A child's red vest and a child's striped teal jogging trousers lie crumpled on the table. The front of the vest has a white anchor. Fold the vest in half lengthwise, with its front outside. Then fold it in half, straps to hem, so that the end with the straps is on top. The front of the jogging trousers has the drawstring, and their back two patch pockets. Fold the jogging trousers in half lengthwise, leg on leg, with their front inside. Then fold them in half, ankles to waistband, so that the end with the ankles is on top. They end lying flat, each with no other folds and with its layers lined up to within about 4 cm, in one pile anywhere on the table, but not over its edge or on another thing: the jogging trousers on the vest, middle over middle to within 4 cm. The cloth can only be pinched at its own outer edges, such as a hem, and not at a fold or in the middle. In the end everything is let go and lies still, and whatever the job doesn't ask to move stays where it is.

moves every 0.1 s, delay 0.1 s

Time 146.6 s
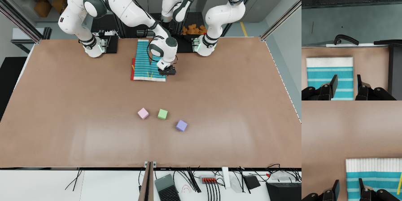C571 R530727384500600499400500503040e432609433 L532727490500600499600500496040e606571477

hold
hold
hold
hold
L498500499
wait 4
R500502501 L500504499
R500505500 L500507498
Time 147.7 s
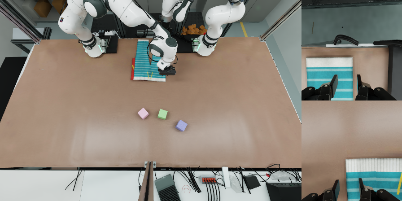C571 R530727384501600500400501503040e432609432 L532727491500600500600500496040e606571477

R501510499500501500500 L501513497
R501516498500502500500 L502518495500499500500
R502521497500503500500 L501523492
R504524496500503500500 L500526489498499499500
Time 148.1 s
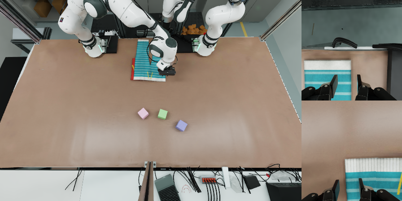C571 R529729384500600501400500505040e433610432 L534728492500600502600500498040e605572478

R506522496 L498526488497500499500
R508520496 L497525488496500499500
R509517496 L495523491496501500500
R509515496 L493522493497501500500
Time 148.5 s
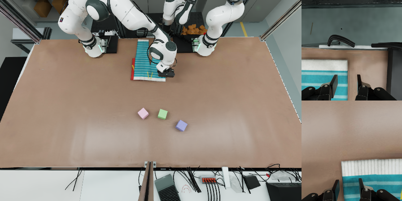C571 R529734384498600502400498506040e434613431 L535733490500600502600500500040e603573481

R508513496498501498496 L492520495497501500495
R508512496498501498500 L492518495497502499500
R508510496498501498460 L491516495498502499461
R508508496498501498463 L491514496498501499465
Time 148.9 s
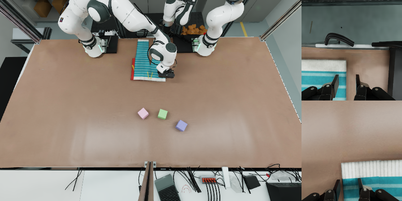C571 R529737384498600501400498507036e435615431 L535735490500600501600500499033e601575483

R507507496498500498464 L491512496498501499467
R507506497498500498478 L492511496498501499485
R507505497498500498488 L493511497498501499490
R507505497498500498488 L493511496498501499490
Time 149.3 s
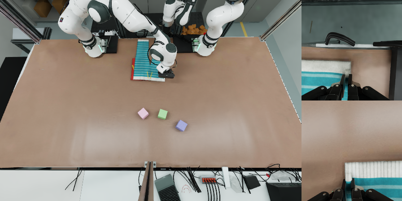C571 R530737384499600501400499507012e435615431 L534736490500600501600500500009e600576484

R505505497499500498488 L494511496498501499490
R504504498 L496510496
R501504499 L499507497
R500504500 L501503499
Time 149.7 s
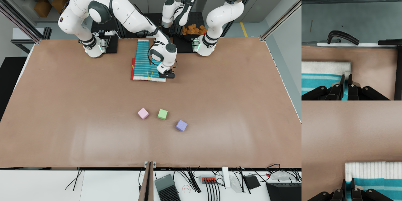C571 R531737383501600500400501507012e435616431 L532738489499600500600501499009e599577487

R499503500 L503503499
R498503500 L505503498
R498503500 L507503498
R498503500 L507503498
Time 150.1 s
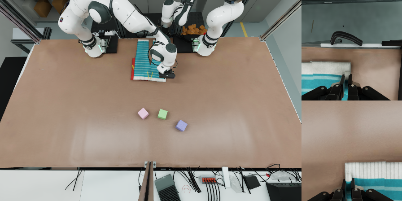C571 R531737383501600500400501507012e435616431 L531738489499600500600501499009e598578487

R498503500 L508503498
R498503500 L508503498
R498503500 L508501498500500498531
R498503500 L508500498500500498531
R498503500 L507499498500500498530
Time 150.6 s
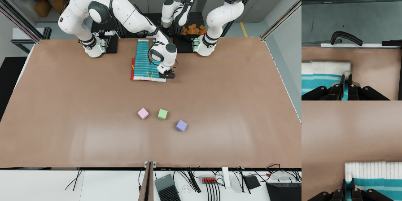C571 R531737383501600500400501507012e435616431 L532738490499600500600501499029e598578487

R498503500 L506498497500500499517
R498503500 L504497497
R498503500 L504496497
R498503500 L503496497
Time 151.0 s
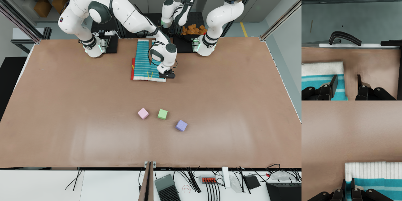C571 R531737383501600500400501507012e435616431 L532738489500600500600500499040e598578487

R498503500 L503496497
R498503500 L503497497
R498503500 L502499497
R498503500 L503500497
R498503500 L503501497
R498503500 L503502498500500499460
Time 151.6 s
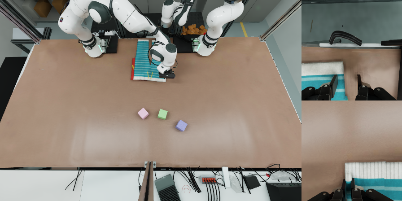C571 R531737383501600500400501507012e435616431 L532738489500600500600500499040e598578487

R498503500 L503503498500500499460
R498503500 L503503498500500499462
R498503500 L506504498500500499480
R498503500 L506504498500500499487
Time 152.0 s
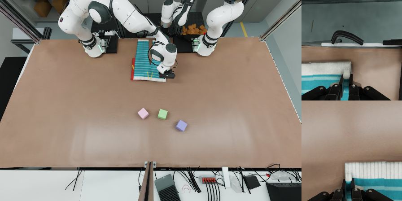C571 R531737383501600500400501507012e435616431 L531738489499600500600501499012e598578487

R498503500 L506504498500500499487
R498503500 L506504498500500499487
R498503500 L506504499
R498503500 L506504499
R498503500 L506504499
R498503500 L506504499
R498503500 L506504499
R498494500 L506495499
R498485500 L506487499
R494462501 L503466499
R490440501 L500446501
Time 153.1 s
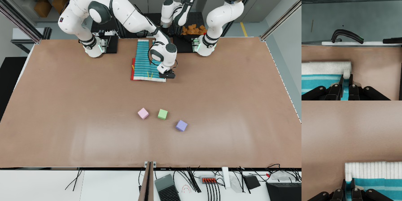C571 R532737383501600500400501507012e434614431 L530736487499600497600501497012e600576485

R478419502500499498490 L495430508503499497490
R463407503500499496490 L494424515506499495490
R441410506500498489490 L486430518509499490490
R424417509500497482490 L476438517509499487490
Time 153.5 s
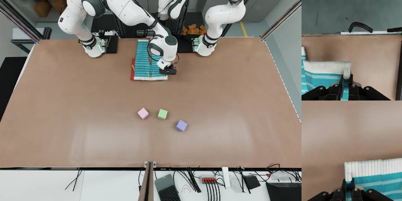C571 R530713381511599498401511508012e424599433 L521713486502600495600498498012e606571475

R411434512500495473490 L460451513506500484490
R419456516500495479490 L468470509502501488490
R417466519499495477490 L458480504498502487490
R434475519498496483490 L472497500495502490490
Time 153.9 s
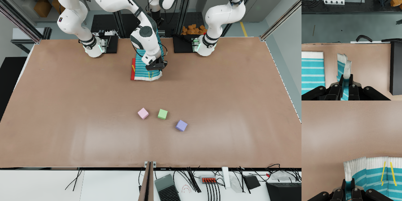C571 R512700381536593499407536508012e406580436 L510700490515599503599485496012e602572476

R445481517498495482490 L459503498495502486490
R447485513497496483490 L468507497495501489490
R457488510497496487490 L476506496497500492490
R456489507496496488490 L464504497497500490490
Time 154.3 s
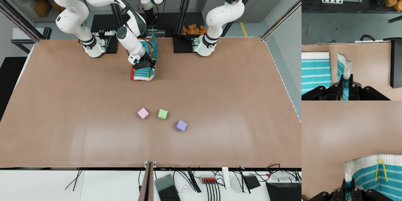C571 R500699383552586499415551507012e395574438 L501701489524597498597476496012e593581487

R458487508496496486490 L473500500500500492490
R464486508496496486490 L477497500500500494490
R459491508496495485490 L464505498500500492490
R460493509496496484490 L472504499501500493490
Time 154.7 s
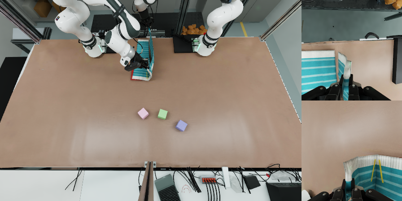C571 R490700383562578496422562506012e390571439 L495702490531595498595469495012e583590492

R451499511497495479490 L455510499501500490490
R457496509497495481490 L463508497500500493490
R450508508496495480490 L454520497500500493490
R445519508495496481490 L448532498500500493490
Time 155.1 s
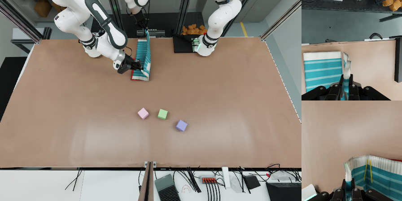C571 R477706384574567497433574504012e386571437 L485708490539592498592461494012e570603491

R446533510495496484490 L446542499500501495490
R449544509496497489490 L446550497499501496490
R464539507497497493490 L456543497
R478532505497497495490 L465530498
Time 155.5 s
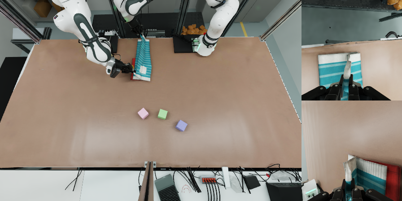C571 R462718385580560496440580502012e386572431 L474723489544590498590456492012e559618488

R492516504497497496490 L475509500
R500502503497498496490 L480498501499498503490
R505492500497498496490 L484496501499497504490
R506487499496499496490 L484496500499496505490
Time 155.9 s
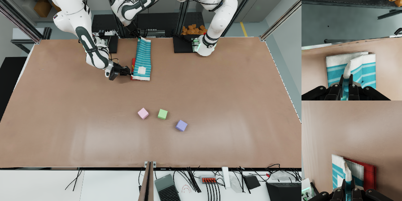C571 R459725386580560498440580502012e389576425 L472727489546589497588454490012e554629485

R505487500496499496490 L485496499499496505490
R504487501497498496490 L485496499499496505490
R503488502497498496490 L485496499499496505490
R501490502498499497490 L485496499499496505490
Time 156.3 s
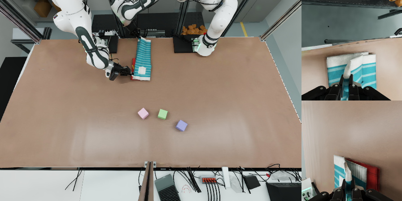C571 R461724386581558497442581499012e389575425 L472727490546589497588454490012e554629485

R499492501 L486496499499496504490
R497494502 L486496498499496504490
R496496502 L486496498499496504490
R496498503 L487496498499496504490
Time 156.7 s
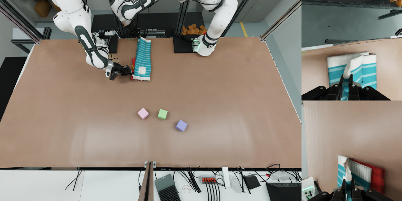C571 R461722386582557497443582498012e388575426 L471726490545589497589455491012e554629485

R498500502 L490497498500497503490
L494498498
L498498499
hold
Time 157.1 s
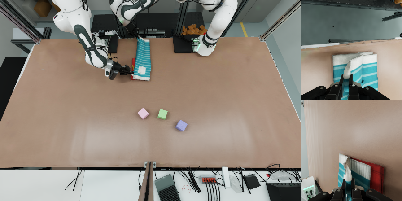C571 R460721386582557497443582498012e387574427 L468726489543590498590457494012e553629484

hold
hold
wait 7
R501501499500500500528 L501499500499500500528
R501501499500500500528 L501499500499500500528
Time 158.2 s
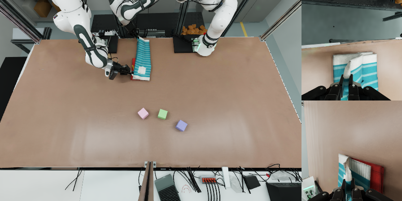C571 R460721386582557497443582498012e387574427 L468726489542591498590458494012e553629484

R500501499500500500528 L501499500500500500528
R500501499500500501520 L501498499500500500516
R500500499500500501509 L501498499
R499500500 L501497499
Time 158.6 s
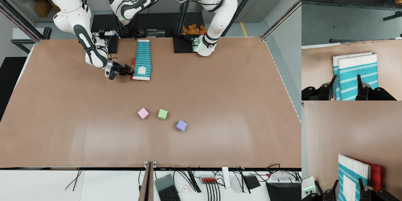C571 R460721386582557497443582498040e387574427 L468726489542591498590458494040e553629484

L501497499
R498500500 L500497500
R494495500 L498490500
R489490500 L496484501
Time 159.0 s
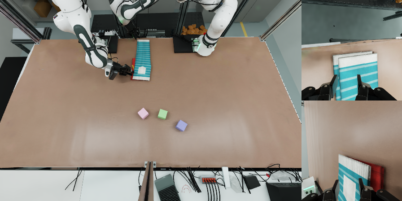C571 R460721386582557496443582498040e387574427 L467725489542591498591458494040e553629484

R484484507500498502500 L498472496501498500500
R480477514500495503500 L501463491501496500500
R481475531500489507500 L514455477502491501500
R483475543501485510500 L527449466504487502500
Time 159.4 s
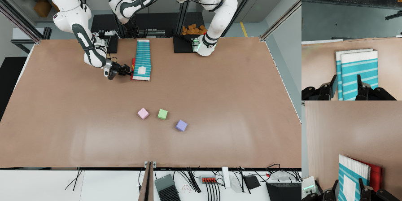C571 R457719388581558500442581494040e384572431 L465718484539592497592461498040e556623484

R492481558500480514500 L547451453506481503500
R500488569499477517500 L563456446508478504500
R505495576497474519500 L577463443509477505500
R508499578496473519500 L586469445510477506500e566408493
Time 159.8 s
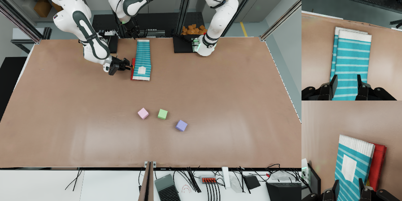C571 R459716403572567515435574482040e381569439 L471706466533594504593467517040e563607483

R507501575494473519500 L589474448510477507500e569415486
R506502571492473518500 L588476451509478507500
R505502568490473518500 L585479454508479508500
R507501565489474517500 L582480456508480508500
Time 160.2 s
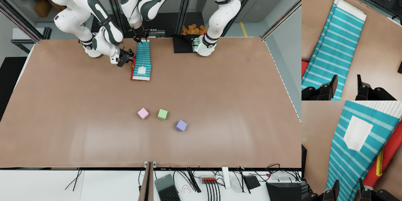C571 R463719427553579530432561459040e382568446 L490696442520597514588476540040e579587480

R510501563488474515500 L580481456507480507500
R513500562486474514500 L573484464506482505500
R511498541489482509500 L560492481507487503500
R512500540488483508500 L556497483506488503500
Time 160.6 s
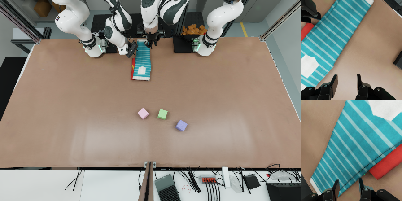C571 R466720447532589534439546436040e384568451 L508685422506598519579484560040e597573471

R509501522491489505500 L541505492504493501500
R512503531490486506500 L545500476500490501500
R516505542487481507500 L549494465498487503500
R520507555485477508500 L559488450496483504500
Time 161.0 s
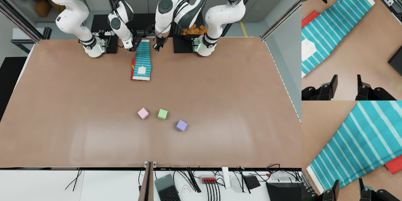C571 R467721457520593531448537423040e386568454 L518682413497597524569484570040e607569468

R524507565484476507500 L568484441494482504500
R525508569484475505500 L573483442494481503500e508508539
R526508569484475503500 L573483446494481502500e506507532
R527509567484475502500 L571484449495481502500
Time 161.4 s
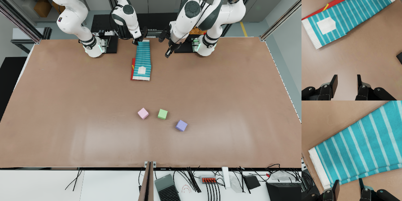C571 R471723476505598518469518407040e392571456 L536674389484597516551494586040e610569474

R525509560486478501500 L562488457497483502500
R523508554487480502500 L556492462497485501500
R520506540490485501500 L544499474498490500500
R518504529492489500500 L534504485499493498500
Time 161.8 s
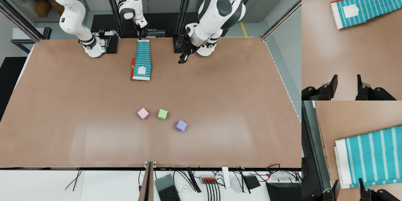C571 R475725495499600505493505400040e401574458 L552665371475597507531501595040e611569476

R515502515494494499500 L522510498500498497500
R512500506495497498500 L514512506500500497500
R509499501496499498500 L509513510500502496500
R507498501497500498500 L509514510500502496500
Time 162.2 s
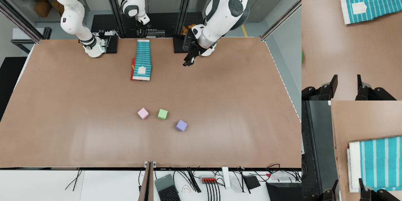C571 R477726497498600503496503400040e404576460 L554665369474596506528502596040e611570476

R506497502497500498500 L509514511501502496500
R506497502497500498500 L509515511501502496500
R505498502497500498500 L509514510501502496500
R504499502 L507510507500502497500
